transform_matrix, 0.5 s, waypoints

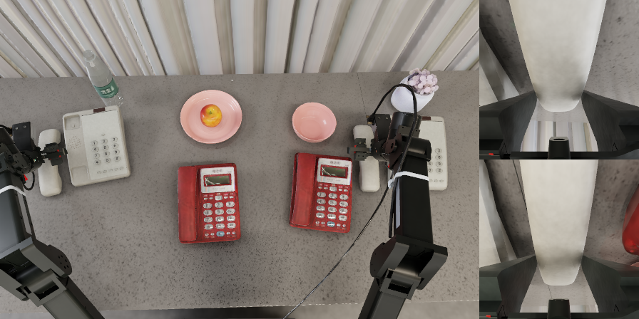R 562 -357 38, 43 2 -90, -1 100 1, 52. L 507 570 38, 55 15 -82, -27 96 0, 52. Camera 152 5 892, 39 1 -92, 4 -100 1
right matrix: -0.904 -0.015 0.428 0.562 -0.007 1.000 0.020 -0.357 -0.428 0.015 -0.904 0.038; gripper: 0.052
left matrix: -0.793 -0.271 0.545 0.507 -0.223 0.963 0.155 0.570 -0.567 0.001 -0.824 0.038; gripper: 0.052

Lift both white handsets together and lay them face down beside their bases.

right matrix: -0.908 -0.014 0.420 0.561 -0.011 1.000 0.009 -0.359 -0.420 0.003 -0.908 0.037; gripper: 0.068
left matrix: -0.794 -0.269 0.546 0.506 -0.224 0.963 0.149 0.570 -0.566 -0.004 -0.824 0.037; gripper: 0.067
